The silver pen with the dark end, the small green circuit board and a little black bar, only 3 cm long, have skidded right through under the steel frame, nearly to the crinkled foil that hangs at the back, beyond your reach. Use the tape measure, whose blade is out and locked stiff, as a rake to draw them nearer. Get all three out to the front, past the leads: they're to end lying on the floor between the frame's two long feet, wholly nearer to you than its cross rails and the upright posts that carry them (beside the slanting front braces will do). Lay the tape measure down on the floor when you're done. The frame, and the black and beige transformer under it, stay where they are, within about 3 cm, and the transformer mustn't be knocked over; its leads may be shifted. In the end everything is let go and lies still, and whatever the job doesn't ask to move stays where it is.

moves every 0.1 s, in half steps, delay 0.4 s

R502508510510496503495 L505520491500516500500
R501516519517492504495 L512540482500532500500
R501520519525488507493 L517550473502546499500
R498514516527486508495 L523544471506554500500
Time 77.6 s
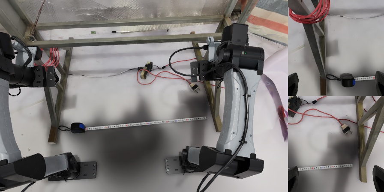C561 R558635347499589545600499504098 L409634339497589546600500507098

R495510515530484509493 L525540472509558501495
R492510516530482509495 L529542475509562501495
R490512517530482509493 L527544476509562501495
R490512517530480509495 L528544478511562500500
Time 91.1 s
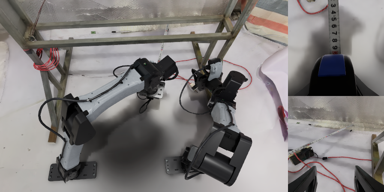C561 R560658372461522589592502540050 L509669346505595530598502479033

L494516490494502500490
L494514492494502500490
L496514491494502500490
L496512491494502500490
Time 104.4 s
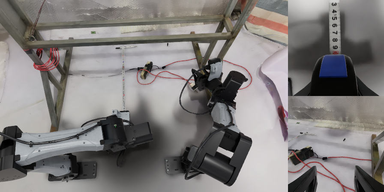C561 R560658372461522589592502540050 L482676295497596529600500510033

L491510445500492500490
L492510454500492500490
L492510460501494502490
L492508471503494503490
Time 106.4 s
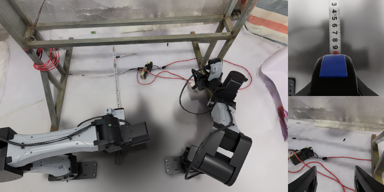C561 R560658372461522589592502540050 L477671303495593535598499519033

L468506548
L471508546498504505490
L475508556497502503490
L471508572497498503490
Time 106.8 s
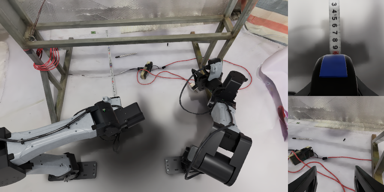C561 R560658372461522589592502540050 L473671313494593537598498522033

L484506552
L488502550497502499490
L488500550497502497490
L486500555497498497490
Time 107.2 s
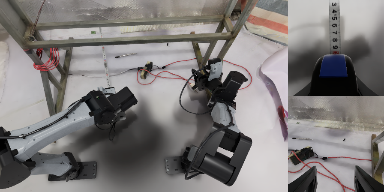C561 R560658372461522589592502540050 L467672325490593536597501526033

L490500545
L495500536498502496490
L501500523
L501500519498500494490
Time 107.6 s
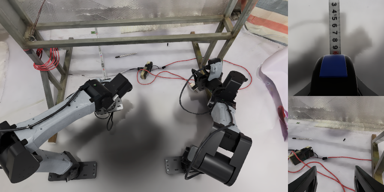C561 R560658372461522589592502540050 L463672334488593534596502528033

L501502519496498495490
L499504520496498495490
L499504513496498495490
L500508506
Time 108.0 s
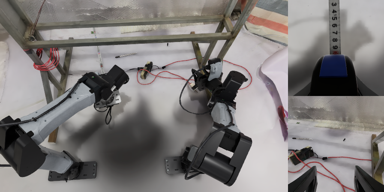C561 R560658372461522589592502540050 L462673338489594533596502529033

L503512503
L503516501
L502516499
L500518494
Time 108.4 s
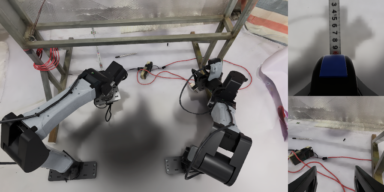C561 R560658372461522589592502540050 L461673341489595531595501531033

L499518492
L499518492
L499518492
L499518492
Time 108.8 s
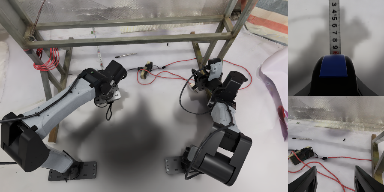C561 R560658372461522589592502540050 L462673342490594532595499531033

L496516491
L498512494
L498506496
hold
hold
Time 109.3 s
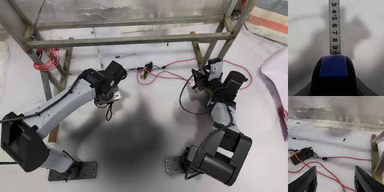C561 R560658372461522589592502540050 L462674342491595531595499530033

hold
hold
L498500501498498501490
L496502502
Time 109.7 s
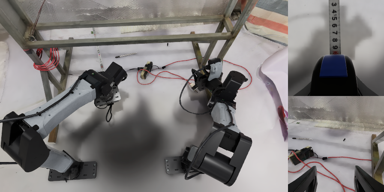C561 R560658372461522589592502540050 L461675341491595530595500530033

L496506502
L494508502496498500490
L497510499
L498510496
L501508493496500500490
L503506492
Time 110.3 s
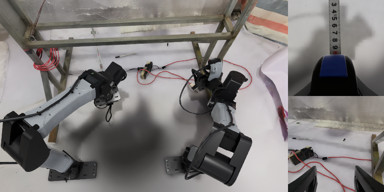C561 R560658372461522589592502540050 L461676341490595530595500531033

L504504490
L504504488496498500490
L507504484
L509504479
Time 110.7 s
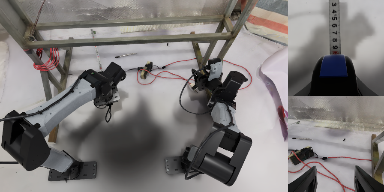C561 R560658372461522589592502540050 L460677341490596528595500532033

L508504473495498498490
L508502467495496498490
L511500459495496498490
L516496455496498495490
L518492445
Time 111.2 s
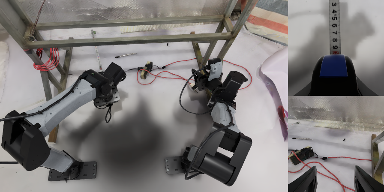C561 R560658372461522589592502540050 L460678340490596527595501532033

L519490440498496494490
L523490434498496496490
L522492433500496496490
L522492433500494496490
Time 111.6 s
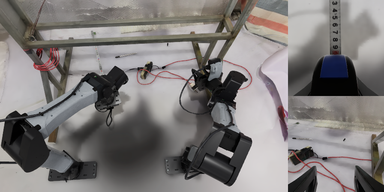C561 R560658372461522589592502540050 L462679337489596526594502533032

L518492434500494496490
L517490437500494496490
L517490435501494497490
L517490435501494497490
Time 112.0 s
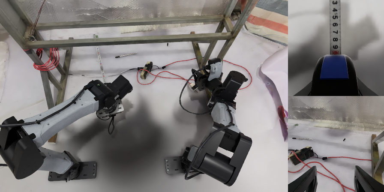C561 R560658372461522589592502540050 L465679326490596525595502532032

L515492437503492497490
L514492438503492497490
L512492439503492497490
L512492441503492497490
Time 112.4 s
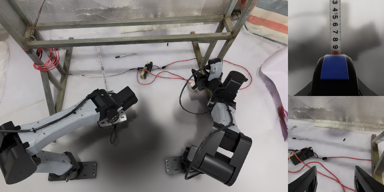C561 R560658372461522589592502540050 L469678318490597524595502531032

L512492441503492497490
L511492443503492497490
L510492446503492497490
L508490456504494498490
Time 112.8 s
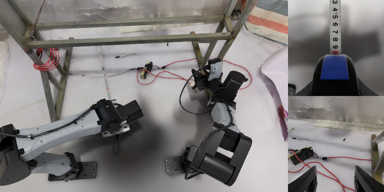C561 R560658372461522589592502540050 L472678307490597524595502531032

L506490461504494498490
L502490473506494500490
L501490480509496501490
L496478495512496502490
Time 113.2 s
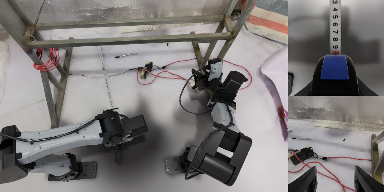C561 R560658372461522589592502540050 L475678299490597524595502531032

L492466507515498505490
L503458512519498503490
L520452511523502497490
L527462508521504498490
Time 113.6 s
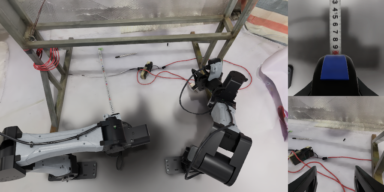C561 R560658372461522589592502540050 L476678294490596524595502532032

L523474504517504499490
L520482502515502500490
L520482501513502499490
L515482505512500497490
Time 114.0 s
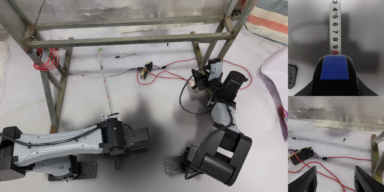C561 R560658372461522589592502540050 L476675294488595529595502531032

L511480506510500498490
L509480507510500498490
L509482507508500499490
L509482505508500499490
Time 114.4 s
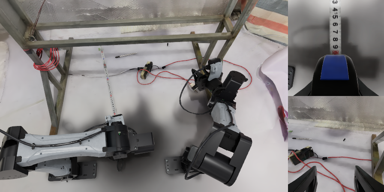C561 R560658372461522589592502540050 L478674294488594533596502529032

L507482506508500499490
L506486504507500497490
L502492504
L501496502
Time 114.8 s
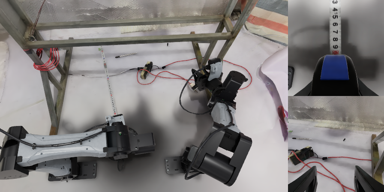C561 R560658372461522589592502540050 L478674294488593533596502529032

L501496502
hold
hold
hold
